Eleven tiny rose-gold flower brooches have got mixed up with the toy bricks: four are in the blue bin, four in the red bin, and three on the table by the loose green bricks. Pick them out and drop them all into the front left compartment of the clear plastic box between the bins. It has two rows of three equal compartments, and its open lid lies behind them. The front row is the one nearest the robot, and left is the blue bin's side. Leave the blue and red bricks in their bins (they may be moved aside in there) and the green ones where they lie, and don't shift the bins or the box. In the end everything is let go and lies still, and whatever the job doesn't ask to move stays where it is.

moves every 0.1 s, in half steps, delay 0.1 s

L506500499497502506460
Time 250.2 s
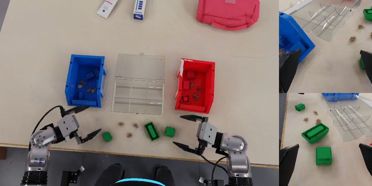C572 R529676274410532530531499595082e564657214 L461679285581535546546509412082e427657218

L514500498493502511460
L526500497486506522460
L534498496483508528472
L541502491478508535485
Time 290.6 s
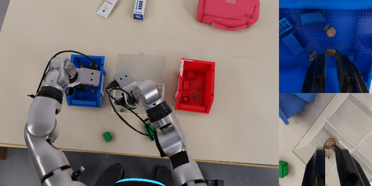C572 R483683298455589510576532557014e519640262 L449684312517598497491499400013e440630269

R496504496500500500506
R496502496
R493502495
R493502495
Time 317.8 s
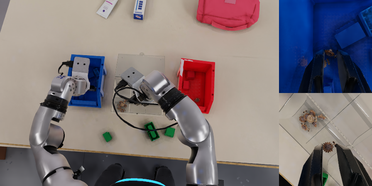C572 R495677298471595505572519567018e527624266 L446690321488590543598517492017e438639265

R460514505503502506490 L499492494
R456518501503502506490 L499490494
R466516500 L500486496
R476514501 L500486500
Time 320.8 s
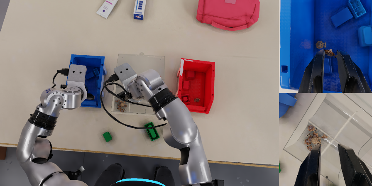C572 R491676303476595519586512549023e522626265 L448682311495585552599512491017e429643255

R563472525504538496500 L539452451536512480490
R546480519504526496500 L524456465531510486490
R550480518502524498500 L537468470527508489490
R559478521504524496500 L549478468527508491490
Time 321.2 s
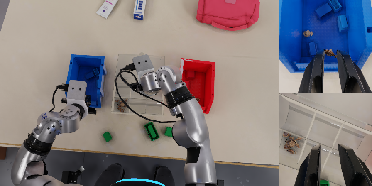C572 R502672308485596525596508528023e528626266 L453676303507575566599503487017e424649243

R569480522504528496500e522504499 L554488462525506489490
R568482516504526496500e526510499 L558492475521504494490
R578484513503526494500 L565498488517502494490
R582480513503526494500 L572508492512502497490
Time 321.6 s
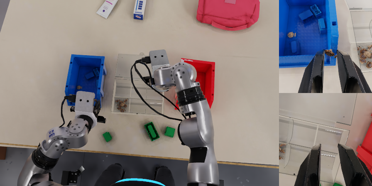C572 R514669311492596528599505512023e532627266 L463674299513564576599499484017e427655238

R549484508504516498500 L549512488
R546488501500514498500 L546514495498500502490
R560492497500518498500 L555518502494498501490
R576490495500522496500e526506495 L569524506492498499490
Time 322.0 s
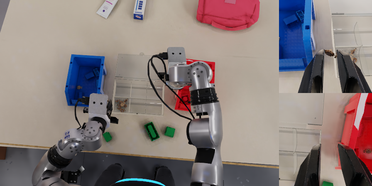C572 R526667312499596529600502498023e537627265 L473674299514560579599498484017e433660241

R548492496500514498500e512506497 L542526499490498503490
R545504493498514496500 L523532493487498506490
R558524481491518493500 L515536492483498506490
R568532476489522493500 L523540491480498502490
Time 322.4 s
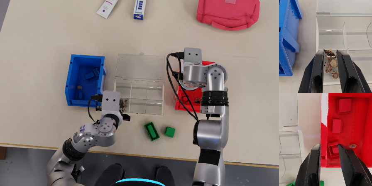C572 R536668310504596526599500487023e541629264 L480677301511563577599498487017e441663246

R554536476491520495500 L517536488482498502490
R534538478492514497500 L511530487486500502490
R520534482494510497500 L507522487490502501490
R518524486496508496500e501528494 L509516489492502499490
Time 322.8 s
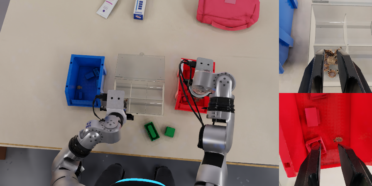C572 R545676305509598518597496475023e545634262 L482681301508569572599499490017e444664248

R513518490498506496500 L509514489494502499490
R513514492500506496500 L509510489494504499490
R513510492 L509508491
R507508495500502498500 L509508489
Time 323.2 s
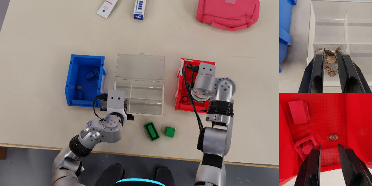C572 R548680302511598514595493470023e545638260 L482682300508571570600499490017e444664248

R502506498500502498500 L507508491
R506508495 L505506491
R507508493 L505502493
R504506496500500498500 L504502496
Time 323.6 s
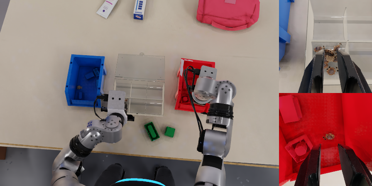C572 R549682300512599512595492468023e546640259 L482683300509572569599499489017e444664248

L502500498500500500514
L500500500500500500505
hold
R500498504
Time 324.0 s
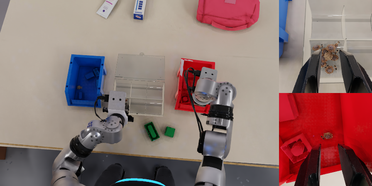C572 R550683299512599511594492468023e546641259 L483683299509572569599498488023e444664247

hold
hold
hold
hold
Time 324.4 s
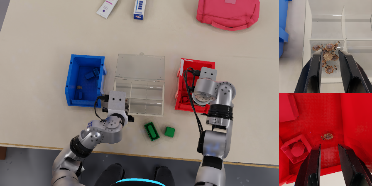C572 R550683300513598512595491469023e546641259 L483683299509572569599498488022e444664247

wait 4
R500512502 L501490508506496499500
R500526504 L504482516512492499500
R504532504 L505470526522484497500
R507530505 L504462532530478499500
R504522504 L498462536532472500500
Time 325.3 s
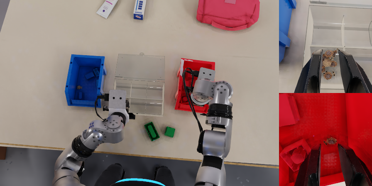C572 R549687301512598512595492469023e546640259 L483680302506566575600498494022e446665248

R506516501 L494462537534468502500
R502510498 L484466538530464503500
R502504498 L477466541527460505500
R500502500500502500485 L465464546521458504500e550504512
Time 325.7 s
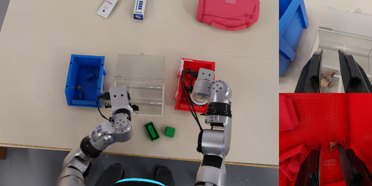C572 R549689301512598512595492469023e546639260 L482674309490552585599497513022e451666249

R498502500500502500485 L458464551517456504500e554500516
R500502498500500500493 L442466553508454503500
R498502498 L432466552502456502500
R496504498 L450480534498468500500
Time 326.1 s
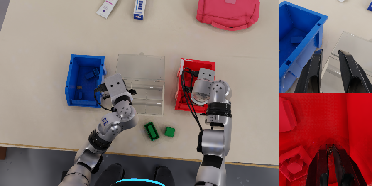C572 R550689301513598513594491468008e546639260 L475668318468544584593496537022e459665252

R496502498 L449492526491468495500e530486519
R498502498 L444496525489466491500e537484520
R498494496 L432500522484462488500
R495484494 L428508518480462486500
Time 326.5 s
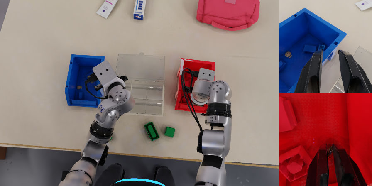C572 R550689301513598513594491468008e546640260 L465666323453550573583495556022e464662257

R495468491 L439518511478464482500
R495456491 L444526506476466481500
R493466495 L451532498474470481500
R496482498 L455536493474470481500
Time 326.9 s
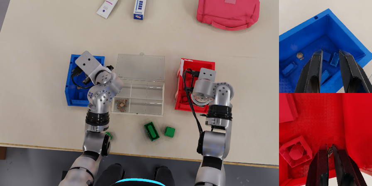C572 R549684300513598512594491468008e546642259 L453669325446564554567494574022e466657262

R500496498 L462540484474472481500
L470540481474474481500
R504498500 L482524486483484490500
R504498500 L490520485485488494500
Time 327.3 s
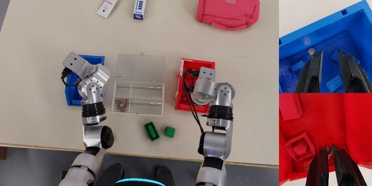C572 R549683300512598512595492469008e547641258 L446677322448579533552499585022e467653265

L494516485487490495500
L496514486487492495500
L495510491490494497500
L500502496494498501500
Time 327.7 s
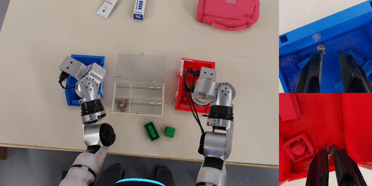C572 R549683299513598512595492469008e547641258 L444681318451585521545504589022e468652266

L502498498496498500500
L500496498498498502500e517488504
L502498498496498502500e519486506
L500500496496498502500
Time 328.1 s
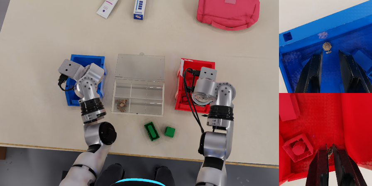C572 R549683300513598512595492468008e547641258 L444684316452587515542507590022e469651266

L494496499496498502500
L502492504
L503488508500504504500
L503484510505504506500
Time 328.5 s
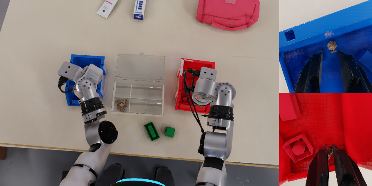C572 R549683300513598512595492468008e547641258 L443686314454588511540510591022e470650267

L503484512505504506500
L503482512505504506500
L503484512503504506500
L501486510503504506500
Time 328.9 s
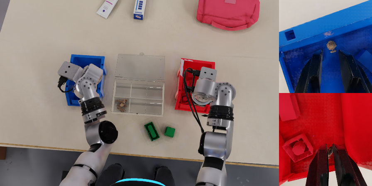C572 R549683300513598512595492468008e547641258 L443685315454588512540509591022e470650267

L501492506
L498496502
hold
hold
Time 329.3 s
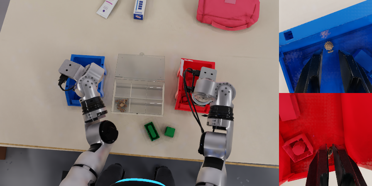C572 R549683300513598512595492468008e547641258 L443684316452587513541509591022e471650267

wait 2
R493494509502500502500 L501492506505504506500
R486486516504498504500 L501482512509506509500
R487468526511496505500 L504472520518510516500
R492454531513494505500 L507466523523514522500
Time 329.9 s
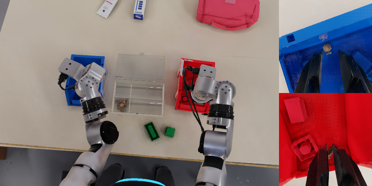C572 R547680302510598515595495469008e547639259 L443682317449584517542507590022e471650266

R491438529513492511500 L507466525525516525500e530510484
R494432521512490513500 L507464527525516527500e528510483
R493450509508490513500 L502476518519512522500
R465470508503488512500 L498478516521510522500
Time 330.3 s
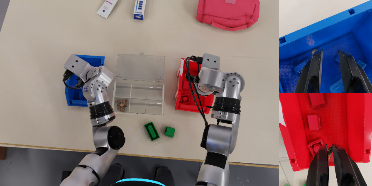C572 R546669307503597525596504474008e546632262 L445676321441573534550501586022e475652264

R437484509501484512500 L506480517520512520500
R429488510501484512500 L508480515520512520500
R428492506501484512500 L507480511522506518500
R422494505499484512500 L507482507524502515500
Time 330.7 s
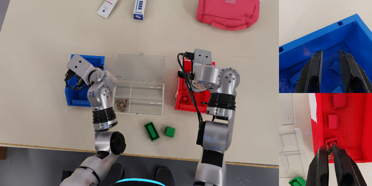C572 R537666309495596526598510482008e543630263 L445673324435561545556498583022e476655261

R424494505499484512500 L507482505523500511500
R430496502501486508500 L501492494510492499500
R427504498501486506500 L500506484498484486500
R429502498501486506500 L498514480492480481500
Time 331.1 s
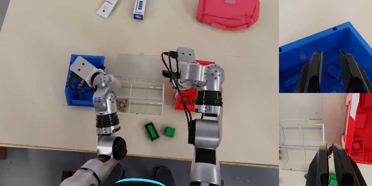C572 R523665309485596525598517492008e537630265 L446671324432553550555492583022e477657259

R429502498503486510500 L496522480487480477500
R425504497507484511500 L496528480485482476500
R429506498509486509500 L498528482485484476500e512476515
R431510494514484513500 L494534481481482472500e508472519
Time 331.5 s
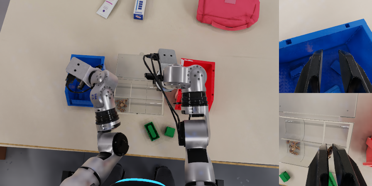C572 R510666309476594526597524502008e531633265 L445673322434564539543490590022e478654261

R426514490518482516500 L494540479476480471500
R449512494515486510500 L494536483481488478500
R459512493519488512500 L498538482481488476500
R460524484522486514500 L502538482481486472500
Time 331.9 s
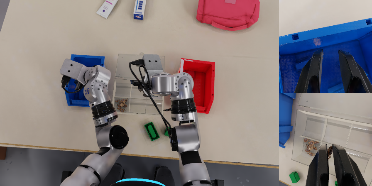C572 R499668307464588530593533513008e528641263 L443678319440576525533494594022e478650264

R451538473523482511500 L502536484481488474500
R455536473523484507500 L507532487486492480500e498478514
R461534476518488502500 L507524491490494485500e503480510
R468530484514492498500 L505516493493496493500
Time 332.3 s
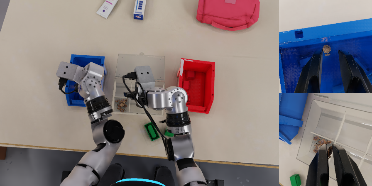C572 R491674302453581536588539526008e526651257 L442682316450585514525499597022e476647267

R472526487507494495500e505516487 L503514494496500496500
R475526489503496494500e507510493 L502504500
R476524487502496496500
R481520488
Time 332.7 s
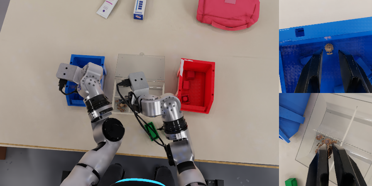C572 R487678300454580538588537531008e527655255 L443684315451587512524500597022e476646268

R489514493 Le508488503
R489512495 Le510486503
R487514495500498496500 L504502498
R487518493e502502500 L500504496
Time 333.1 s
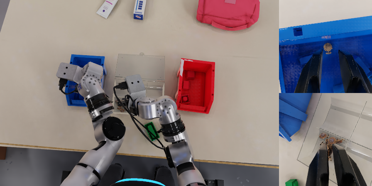C572 R485680299453580538588536531008e527656254 L443684316452587512524500597022e477644268

R487518493e504502500
R487512493500498498500
R494508497500500498514
R496506496500500498514
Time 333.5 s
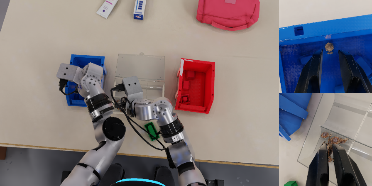C572 R483682298454581538588535532010e527656254 L443684315452587511524501597022e477645268

R496504498500502498509
R498504498
R496504498
R500504500
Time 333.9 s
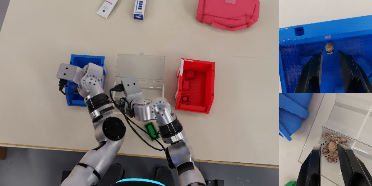C572 R483682298455581538588534532021e527656254 L443684315452587511524501597022e477644268

R500504500
hold
hold
hold
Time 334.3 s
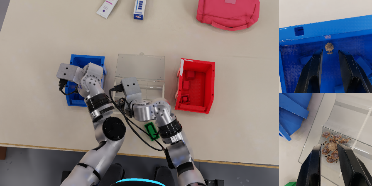C572 R483683298455581538588534532021e527656254 L443684315452587512524501597022e477644268

hold
R513486505502496502500 L498514502
R527472509504492504500 L494528503
R547464503509486507500 L492534503
R564462499511486509500 L490528501
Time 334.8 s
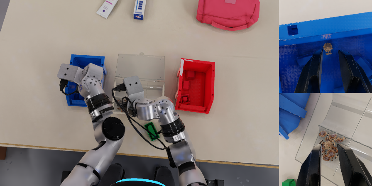C572 R486681299454581537588534534021e529655254 L443686316452587512525500597022e477645268

R560466493511484507500 L494520501
R561470487509484505500 L496516498
R564472481509484505500e577484487 L496512496
R570474476509484505500e588482478 L494512497
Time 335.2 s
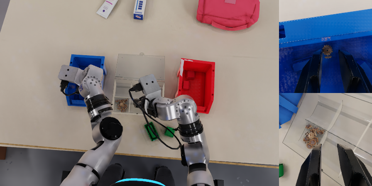C572 R498677298450578538584534542021e538654254 L442689316452587512525500597022e475646268

R542480479506488503500 L494508497
R533478476505488506524 L496508496
R549474472504488504524 L496506496
R565470472506490501513e567472468 L498506496
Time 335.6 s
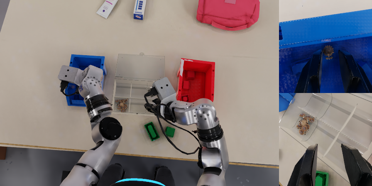C572 R508674294447576537581533549038e550652250 L442690316452587512525500597022e475646268

R555468473506490501500e563466469 L498506496498498500486
R542472477506492501500 L496504496498498500486
R524480481504494502500 L498504496498500500493
R517486492 L500504496498500498495
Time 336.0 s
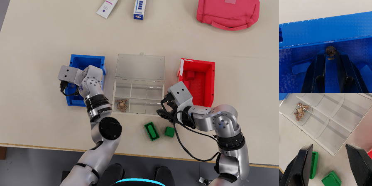C572 R518670290445575536578531554044e559647246 L441690316451587512524500597013e475646268

R510490499e515486492 L500504498498500498495e504492504
R504492500e511488495 L500504498498500500495
R506496503 L500504496
R502494504 L502494496
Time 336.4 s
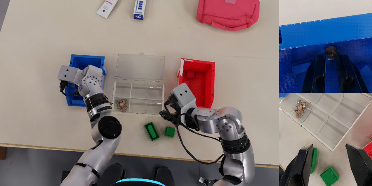C572 R519669289445575536578531555044e561646244 L441690316452587512524500597013e475645268

R504492504 L506484495
R504494504 L506484499
R502496502e515480494 L504478504
R502496502e519474492 L505474507
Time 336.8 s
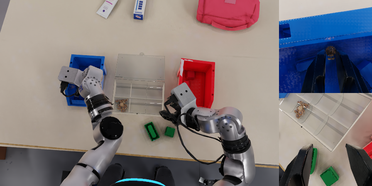C572 R519669289445575537578531554044e562646244 L442689315452587510525502597013e476645268

L505472506
R494502499 L507472505
L507472505
Re513480494 L505474506
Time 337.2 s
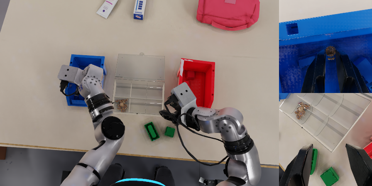C572 R519668289444574537578531555044e564643243 L443687315452587510524502597013e477644268

Re513480494 L503480506
L501484508
R496500498 L503486508
L503486508
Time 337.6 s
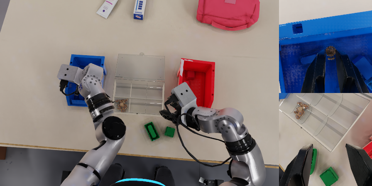C572 R519669289445575537578531555044e565641243 L443685315452587510524502597013e478644268

L501488508
L501488508
L501492506
L500496502
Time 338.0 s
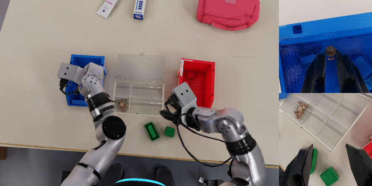C572 R519669289444575537578531554044e565641243 L443684316452587511524501597013e478643268

hold
hold
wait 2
L506494503502506500490
L513488507504512502490
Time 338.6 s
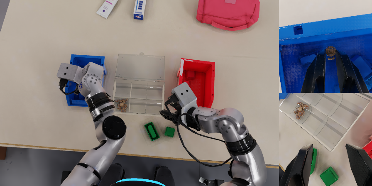C572 R519668289445575537578531554044e565641243 L443684316452587511525501597013e479643268

L517480512507520505490
L518472516509526509490
L514468518511532511490
L512466517512536515490
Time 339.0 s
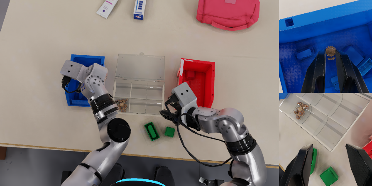C572 R519668289445575537578531554044e565641243 L447681318452585521537498593013e481643267

L508470515512536515490
L508470515514538517490
L506472513516538516490
L507474511516538514490
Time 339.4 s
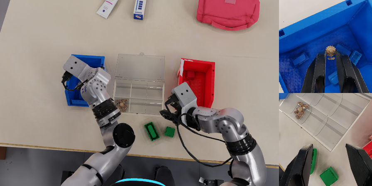C572 R519668289445575537578531554044e565641243 L448676320451579538556495582013e483646264

L507474511516538514490
L509474511518540514490
L507480507518540514490
L507480505518538514490
